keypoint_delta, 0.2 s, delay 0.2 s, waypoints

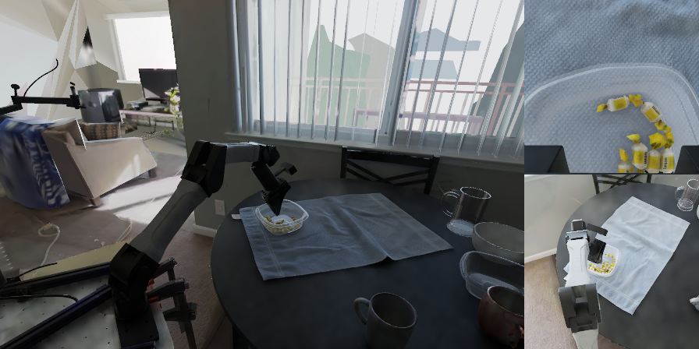R 50 528 864, 54 84 -2, 27 -19 -94, 26. Camera 587, 0 40 92, 100 0 0

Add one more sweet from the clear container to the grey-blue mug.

R509517499498501497496503505
